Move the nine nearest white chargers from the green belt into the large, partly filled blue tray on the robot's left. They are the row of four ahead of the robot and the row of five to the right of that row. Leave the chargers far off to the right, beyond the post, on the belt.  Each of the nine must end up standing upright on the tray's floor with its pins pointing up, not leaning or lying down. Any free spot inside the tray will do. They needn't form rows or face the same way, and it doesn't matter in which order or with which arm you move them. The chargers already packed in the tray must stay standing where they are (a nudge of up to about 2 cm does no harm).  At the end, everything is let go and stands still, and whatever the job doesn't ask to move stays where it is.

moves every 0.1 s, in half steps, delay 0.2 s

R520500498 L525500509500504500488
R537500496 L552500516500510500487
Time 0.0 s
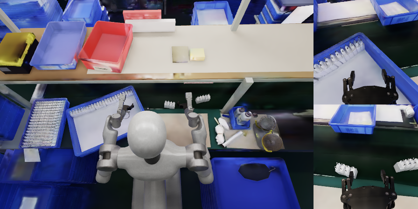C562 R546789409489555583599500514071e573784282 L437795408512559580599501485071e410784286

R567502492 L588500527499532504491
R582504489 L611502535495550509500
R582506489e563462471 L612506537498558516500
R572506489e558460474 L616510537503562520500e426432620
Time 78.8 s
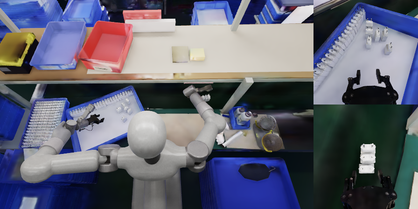C562 R593823433554582519530502405057e581744347 L389792377541571558582500442042e368694280

R501504498498502499460
R500500500500500500460
R500500500500500500464
R500500500500500500464
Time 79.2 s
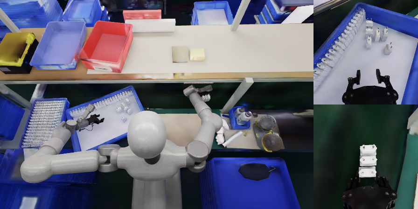C562 R594826433555582517529500404036e577745349 L389792377541571558582500442042e368694280

R502500501500500500464
R498486499504498501490
R492472497508494503490
R491452497514490503490
R489438496520488505490
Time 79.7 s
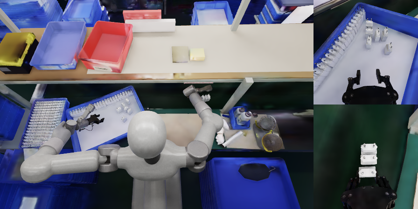C562 R593824433553582520531503405036e581744347 L389792377541571558582500442042e368694280

R495460496513492505490
R505484498
hold
Re497508497
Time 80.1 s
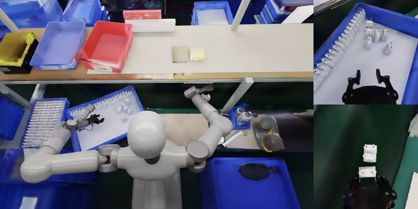C562 R591816433550581530536511408036e589742342 L389792377541571558582500442042e368694280

Re497510497
hold
hold
hold
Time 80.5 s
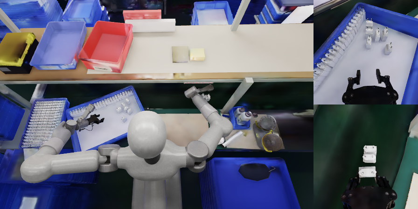C562 R591816433550581530536512408036e590743341 L389792377541571558582500442042e368694280

hold
R486478497504496501490
R470460494508492503490
R443442486514478503490
R417432481516464503490
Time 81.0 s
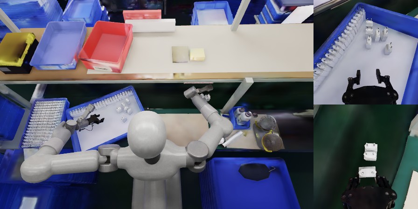C562 R589814432548581532538513409036e591742340 L389792377541571558582500442042e368694280

R400442476511448506490
R396456476507440505490
R393468473502438501490
R389476472501436498490
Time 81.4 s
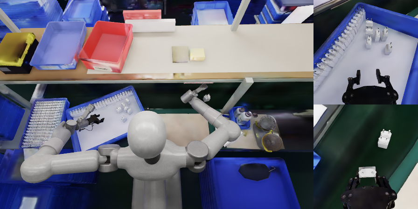C562 R570802429533579551563522426036e599739334 L389792377541571558582500442042e368694280

R387478473501438498490
R383482471498440495490
R377486471498442493490
R370488471498442493490
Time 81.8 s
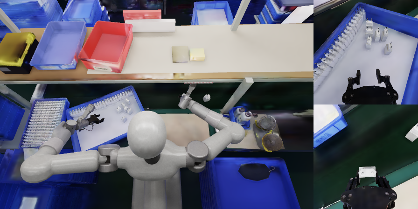C562 R546798423507580560590521461036e602736331 L389792377541571558582500442042e368694280

R367492468498444493490
R367492468501446492490
R364496465501448492490
R362496464501448492490
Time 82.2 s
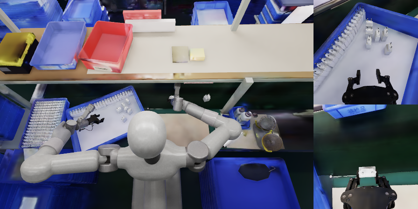C562 R520797416488581557599515500036e597736337 L389792377541571558582500442042e368694280

R361496466503450491490
R361494466505452491490e426518546
R359496461505452493490e420522542
R358498458501454496490
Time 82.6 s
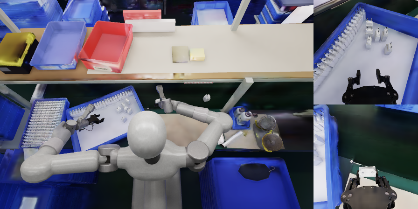C562 R493796408474582551593507536036e586737347 L389792377541571558582500442042e368694280

R360500459503456497490
R361496462506458496490
R379512464503466497490
R394526469503472499490e418526509
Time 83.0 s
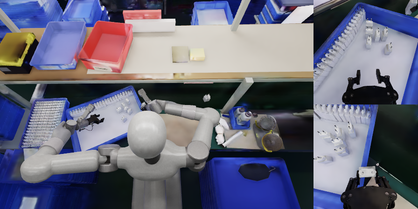C562 R465797400462582542577503564036e569739354 L389792377541571558582500442042e368694280

R423560477501480498490e436542496
R438586476498488499490
R467596484
R484590490
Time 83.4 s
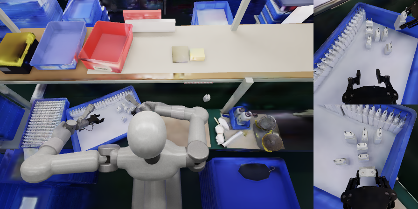C562 R445807395456582537563500577036e554744356 L389792377541571558582500442042e368694280

R498568495
R499550496
R498530499
R500520500e497518490
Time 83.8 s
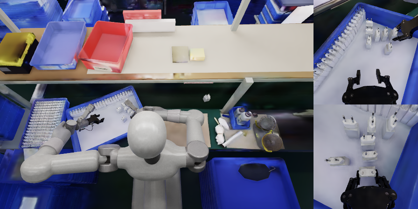C562 R443820394456582536563500578036e550749354 L389792377541571558582500442042e368694280

R498508499e501514492
R499508497
R501506498
R501506496
